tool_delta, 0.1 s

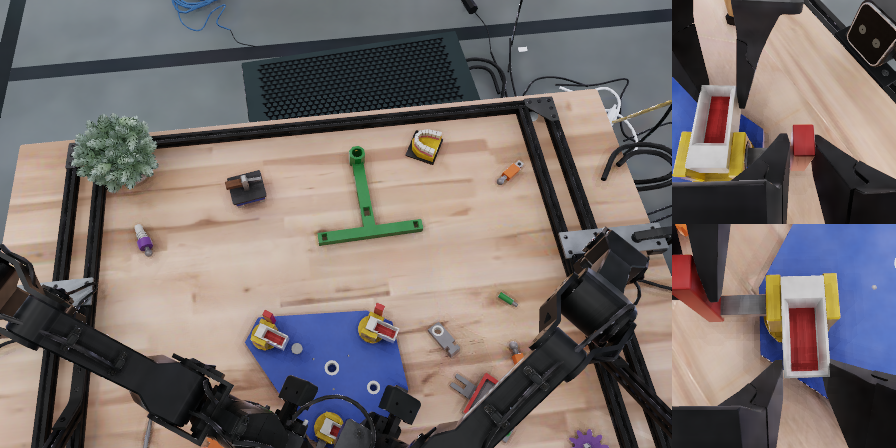R 15 838 19, -45 86 25, 45 -3 89, 22. L -52 816 -5, 63 72 -30, -42 -1 -91, 10. Camera 884, -1 91 41, 100 2 0

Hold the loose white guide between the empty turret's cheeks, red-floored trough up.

R500500500500500500489 L500496500500500500490
